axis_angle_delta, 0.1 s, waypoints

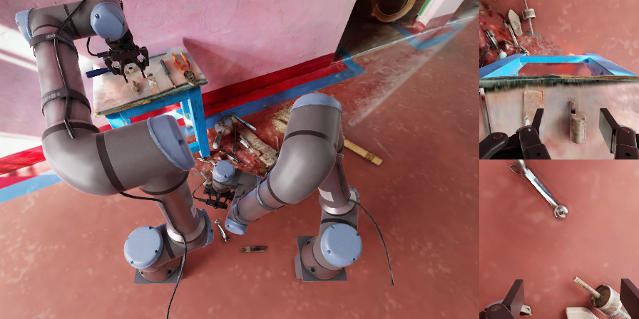R 275 89 177, 6 8 -99, 23 97 10, 88. L 543 379 641, 0 0 -100, -42 91 0, 55. Camera -182 36 1254, 53 -3 -85, -2 -100 3

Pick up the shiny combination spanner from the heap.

right position: -7.7 -0.3 -7.1; rotation: -0.15 0.04 0.99 28.0
left position: 0.0 0.0 0.0; rotation: 0.18 -0.67 -0.72 0.1; gripper: 5.5
